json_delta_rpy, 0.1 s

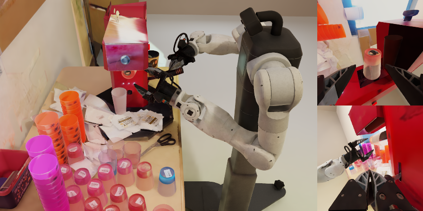R 317 -250 248, 54 83 -14, 80 -56 -22, 0. L 443 -88 303, 87 -37 33, -37 -7 92, 79. Camera 325 980 965, 3 -80 -60, -100 -4 0

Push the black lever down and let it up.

{"right": {"position": {"x": -2.8, "y": -0.2, "z": -5.4}, "rotation": {"roll": -0.1, "pitch": -1.3, "yaw": 0.1}}, "left": {"grip": 1.00}}
